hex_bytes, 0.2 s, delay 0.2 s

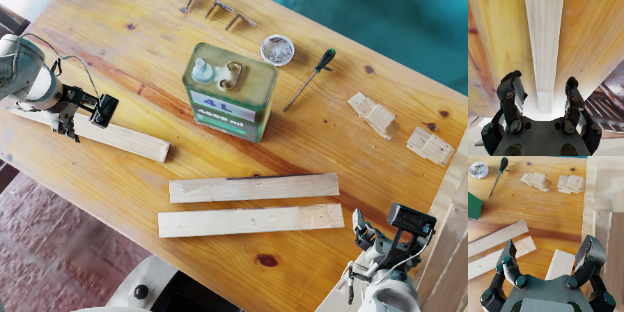R 309 745 62, 28 59 76, 93 3 -36, 120. L -362 821 304, 12 99 -4, -31 0 -95, 79. Camera 878, 0 97 26, 100 0 0

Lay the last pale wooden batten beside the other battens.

800800800800800800000806801801800800800569
